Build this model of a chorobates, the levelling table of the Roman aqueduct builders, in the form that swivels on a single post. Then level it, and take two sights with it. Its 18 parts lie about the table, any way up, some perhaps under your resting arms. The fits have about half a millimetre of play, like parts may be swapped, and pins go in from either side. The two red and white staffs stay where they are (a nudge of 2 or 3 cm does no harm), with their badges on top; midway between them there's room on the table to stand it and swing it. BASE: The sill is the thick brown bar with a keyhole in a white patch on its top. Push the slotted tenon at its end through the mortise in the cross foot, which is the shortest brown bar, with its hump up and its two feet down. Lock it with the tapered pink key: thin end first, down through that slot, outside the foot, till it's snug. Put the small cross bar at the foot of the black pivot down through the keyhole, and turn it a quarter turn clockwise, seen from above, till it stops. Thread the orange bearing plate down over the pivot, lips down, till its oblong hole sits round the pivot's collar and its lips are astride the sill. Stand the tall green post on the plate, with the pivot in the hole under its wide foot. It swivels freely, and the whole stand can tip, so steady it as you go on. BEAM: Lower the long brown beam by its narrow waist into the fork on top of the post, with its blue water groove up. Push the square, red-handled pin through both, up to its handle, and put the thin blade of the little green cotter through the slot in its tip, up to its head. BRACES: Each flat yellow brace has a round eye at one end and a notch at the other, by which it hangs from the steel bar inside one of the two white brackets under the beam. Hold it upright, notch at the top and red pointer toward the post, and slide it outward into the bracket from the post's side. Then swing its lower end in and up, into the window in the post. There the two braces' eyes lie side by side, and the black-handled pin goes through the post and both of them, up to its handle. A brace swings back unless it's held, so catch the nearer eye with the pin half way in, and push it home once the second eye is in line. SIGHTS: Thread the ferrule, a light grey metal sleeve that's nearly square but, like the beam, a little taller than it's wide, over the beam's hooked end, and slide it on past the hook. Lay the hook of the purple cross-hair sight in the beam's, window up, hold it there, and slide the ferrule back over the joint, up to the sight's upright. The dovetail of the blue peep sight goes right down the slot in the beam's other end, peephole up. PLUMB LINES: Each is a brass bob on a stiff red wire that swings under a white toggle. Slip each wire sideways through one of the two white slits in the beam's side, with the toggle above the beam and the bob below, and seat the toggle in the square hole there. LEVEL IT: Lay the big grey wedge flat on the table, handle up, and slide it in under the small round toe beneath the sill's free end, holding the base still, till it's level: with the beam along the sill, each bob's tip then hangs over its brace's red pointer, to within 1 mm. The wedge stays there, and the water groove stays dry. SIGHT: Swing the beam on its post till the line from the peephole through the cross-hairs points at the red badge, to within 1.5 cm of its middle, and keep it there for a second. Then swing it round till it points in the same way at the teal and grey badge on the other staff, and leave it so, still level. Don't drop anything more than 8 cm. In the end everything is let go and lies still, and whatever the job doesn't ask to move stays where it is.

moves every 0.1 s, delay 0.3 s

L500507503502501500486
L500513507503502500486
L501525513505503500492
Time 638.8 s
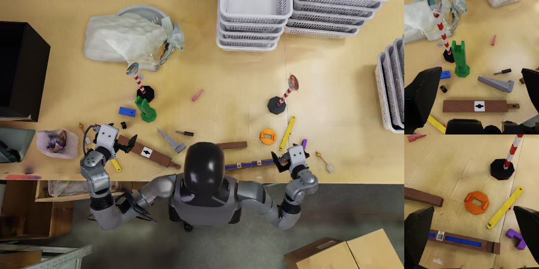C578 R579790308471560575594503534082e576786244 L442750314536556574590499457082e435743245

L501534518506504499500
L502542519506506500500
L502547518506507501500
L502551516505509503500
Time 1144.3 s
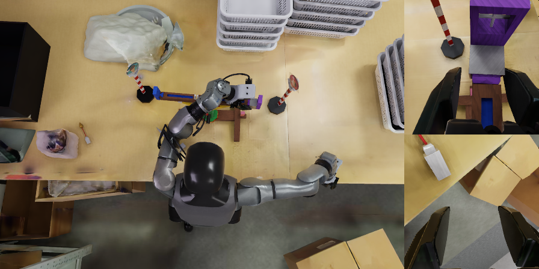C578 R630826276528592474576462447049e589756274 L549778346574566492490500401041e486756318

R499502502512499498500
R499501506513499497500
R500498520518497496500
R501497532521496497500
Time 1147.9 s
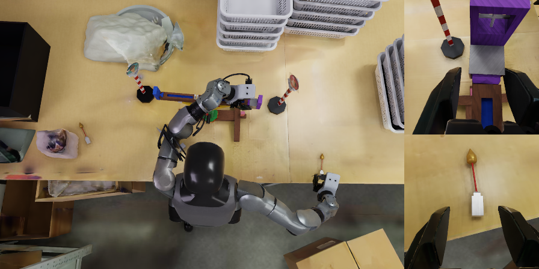C578 R628828286516570569597500477049e584767243 L549778346574566492490500401041e486756318

R505518492
R503513493
R502511494
R501508493
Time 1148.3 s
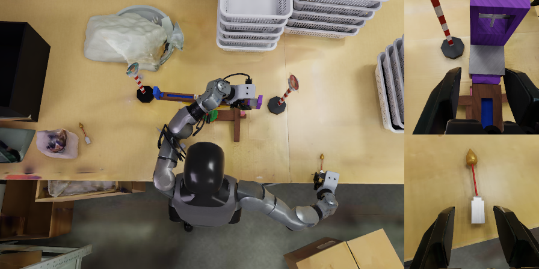C578 R629832288516569570597501477039e584772246 L549778346574566492490500401041e486756318

R500505494
R499503494
R499501495
R499501496
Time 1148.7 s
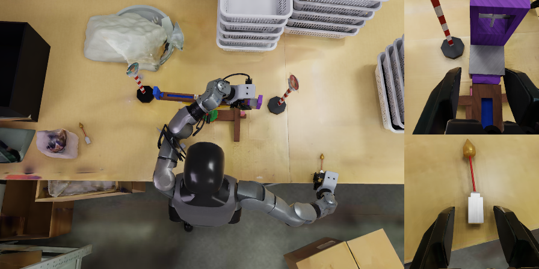C578 R630835288516570569597500477039e584776249 L549778346574566492490500401041e486756318

R499501496
R499501496
R499501496
R499501496
R499501496
R500500497
R500499498
hold
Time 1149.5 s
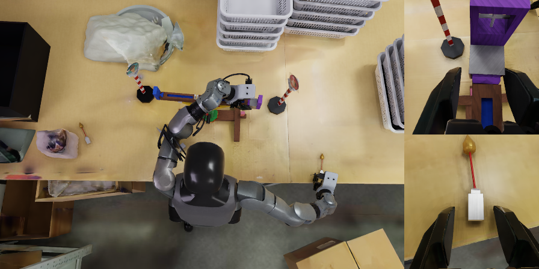C578 R630836287516571569597500477039e584776249 L549778346574566492490500401041e486756318

hold
hold
hold
R501499500501501500461
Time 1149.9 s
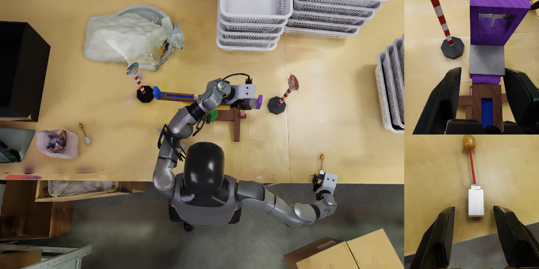C578 R630836286516571569597500477039e584776248 L549778346574566492490500401041e486756318

R501499500501501500461
R500500500501500500476
R500500500500500500486
R501500500500500500486
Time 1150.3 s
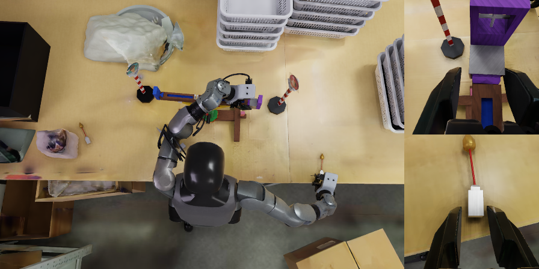C578 R630836286516571569597500477020e584776248 L549778346574566492490500401041e486756318

R500500500500500500486
hold
hold
hold
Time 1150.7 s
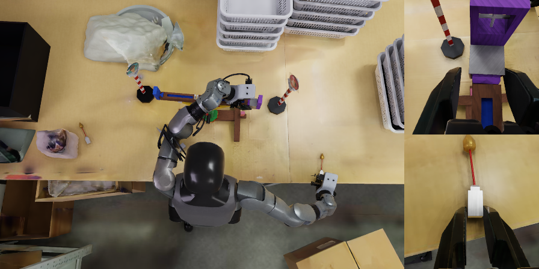C578 R630836287516570569597501477015e583776248 L549778346574566492490500401041e486756318

hold
R501496501 L495495501
R501491502 L489490502
R502484505 L479482502
R502478509 L473478501
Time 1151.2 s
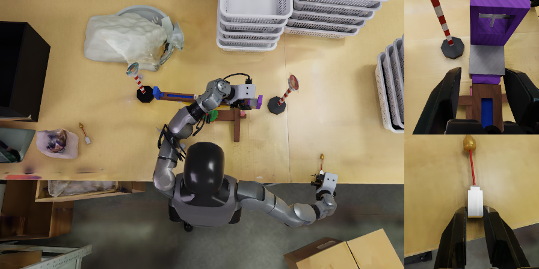C578 R629836287516570569597501477015e584776248 L549778346574566493490500401041e485756318

R502471513 L466482500503500496500
R503466518 L462487501505499493500
R503463523 L459490499507500490500
R504458531502499500490 L457486500509500489500
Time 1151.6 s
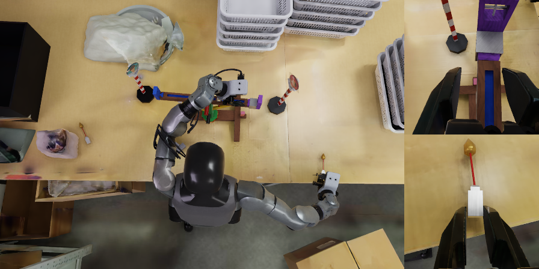C578 R630831287516572568597500477015e585770246 L540772349575566495492501400041e478755319

R501467527501496499490 L449485501510500487500
R499476523501493499490 L444482502512500485500
R496485517501491498490 L451482501511501486500
R495489513500489497490 L460482500510501488500
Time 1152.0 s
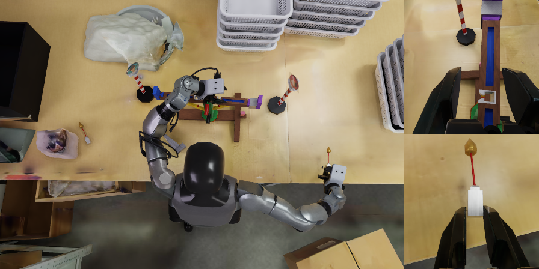C578 R631818293515572567598499479015e587760247 L523770351581559503497509400041e461760318

R494492511499486495490 L471485500508501490500
R493493511499485494490 L475488501506500492500
R492495509498485494490 L482490501505501494500
R492495509498484495490 L484492502504500495500
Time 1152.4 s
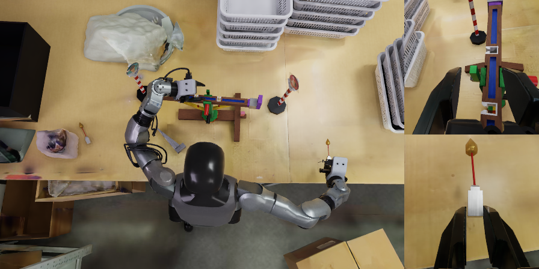C578 R629813299509572569599497490015e587756249 L505766353588547511501520402041e447765311

R492495509498484495490 L487495502503500496500
R492495508498485494490 L488496501502499496500
R491496507498485494490 L492497501
R491495509499484494490 L496497500
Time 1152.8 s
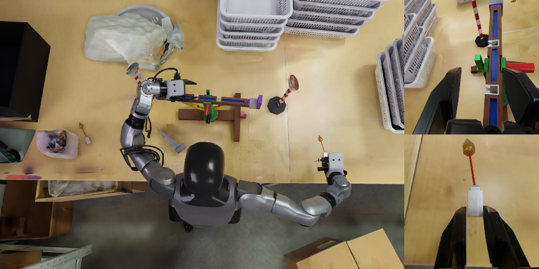C578 R626811302500573569599492509015e588756251 L498764353590541513502526403041e443766308

R491495509500484494490 L498498500
R492495508499485494490 L498499500
R491495508499485494490 L498499500e496495497
R490495509499485494490 Le496494497
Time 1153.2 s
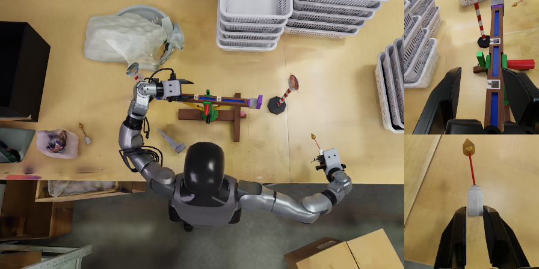C578 R622810305491574567595486528015e588756253 L496763353591539514503527404041e442766307

R490495508500485494490
R490494508500485494490
R490494509500485494490
R490494509500485494490 L499498501
